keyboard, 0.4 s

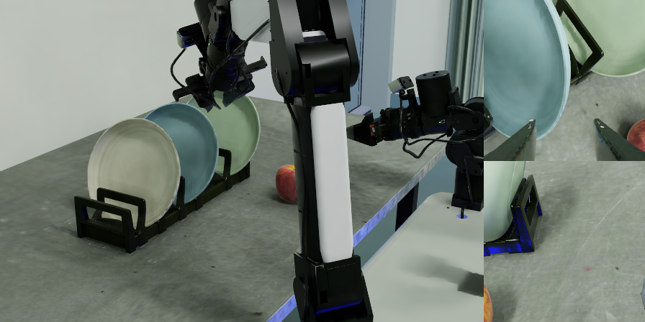R 219 457 1363, -87 26 41, 46 18 87, 88. L -44 355 1201, -14 75 65, 88 -21 43, 31. Camera 573, 0 36 93, 100 0 0

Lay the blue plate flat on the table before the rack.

L> a1 f3 w6
